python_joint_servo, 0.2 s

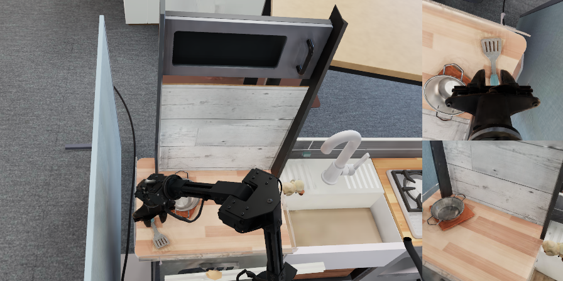R joints 47 19 24 -1 46 32, 209 228 54, 0 -4 -100, -28 96 -4, 26. Camera -196 252 913, 59 -17 -79, -11 -99 13
arm.servo_j([0.825, 0.330, 0.422, -0.019, 0.798, 0.564])
arm.gripper.move(0.026)

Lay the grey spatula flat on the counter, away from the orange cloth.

arm.servo_j([0.835, 0.372, 0.425, -0.023, 0.743, 0.570])
arm.gripper.move(0.027)
